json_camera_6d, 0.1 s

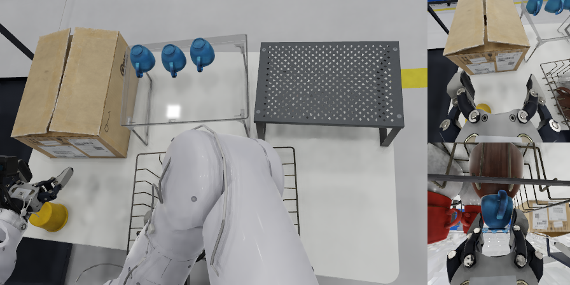R -104 171 809, 12 -35 93, -98 10 16, 54. L -377 54 824, 22 -69 69, 97 8 -23, 106. Camera 887, -18 -37 -91
{"right": {"position": [-0.104, 0.171, 0.809], "rotation": [0.150, 0.933, 0.327, -0.982, 0.102, 0.159], "gripper": 0.054}, "left": {"position": [-0.377, 0.054, 0.824], "rotation": [-0.099, -0.719, -0.688, 0.971, 0.082, -0.225], "gripper": 0.106}}

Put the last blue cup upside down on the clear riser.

{"right": {"position": [-0.104, 0.171, 0.804], "rotation": [0.151, 0.934, 0.323, -0.982, 0.104, 0.159], "gripper": 0.030}, "left": {"position": [-0.377, 0.054, 0.824], "rotation": [-0.100, -0.718, -0.688, 0.971, 0.081, -0.226], "gripper": 0.106}}
